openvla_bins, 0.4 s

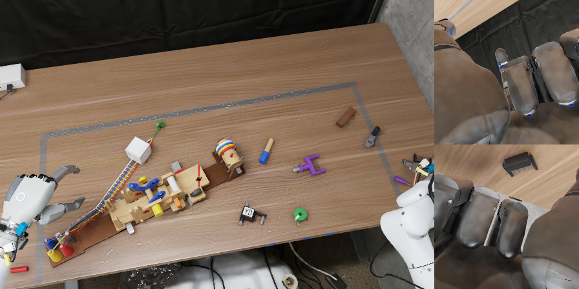R 572 54 1150, -5 10 99, -99 15 -6, 75, tips -73 -120 234, -71 -211 234, -30 -145 134, -9 -147 131, 10 -153 122. L -336 99 972, 34 -10 94, -13 -99 -6, 57, tips -68 135 226, -67 203 227, -30 153 127, -9 155 123, 10 161 115. Camera 1131, 0 -47 -88

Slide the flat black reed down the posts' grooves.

153 130 141 124 153 180 199 128 128 128 128 128 128 128 128 128 128 128 128 128 128 128 128 128 128 128 128 128 160 128 128 128 128 128 128 128 128 128 128 128 128 128 128 128
